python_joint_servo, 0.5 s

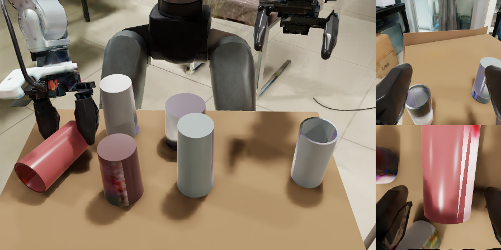R joints -29 -7 -33 31 30 65 -14, 339 -206 -44, 47 9 -88, -47 -81 -34, 75. L joints -1 15 -2 -16 -6 23 -17, 356 112 112, 93 -34 -14, -35 -93 -5, 75. Camera 806 -57 374, -75 5 -66, 8 100 -1
right.servo_j([-0.512, -0.127, -0.569, 0.539, 0.519, 1.137, -0.242])
right.gripper.move(0.075)
left.servo_j([-0.016, 0.269, -0.043, -0.287, -0.103, 0.396, -0.290])
left.gripper.move(0.075)

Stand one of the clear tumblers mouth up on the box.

right.servo_j([-0.512, -0.127, -0.569, 0.534, 0.518, 1.136, -0.242])
right.gripper.move(0.035)
